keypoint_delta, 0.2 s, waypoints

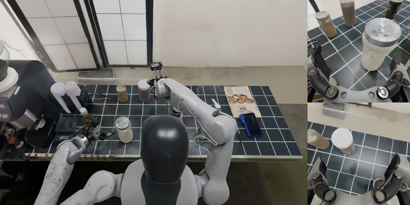R 32 818 737, -18 60 78, 98 1 21, 121. L -256 912 469, 62 25 74, 77 1 -64, 121. Camera 1117, 1 82 57, 100 -1 0

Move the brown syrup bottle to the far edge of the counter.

R477539496501489509502488507 L499519496505488492511490500
